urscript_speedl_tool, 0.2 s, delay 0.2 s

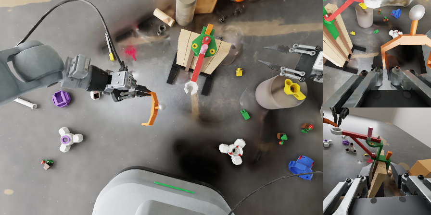R 263 526 182, -85 35 39, 30 -30 91, 36. L -65 579 83, 78 62 -13, -8 -11 -99, 7. Camera 967, -5 100 7, 100 5 0

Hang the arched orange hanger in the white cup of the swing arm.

speedl(in_tool([0.000, 0.000, 0.000, 0.00, 0.00, 0.00]), a=5) # right
rq_move(162) # right
speedl(in_tool([0.066, -0.012, 0.109, -0.18, 0.64, 0.21]), a=5) # left
rq_move(255) # left
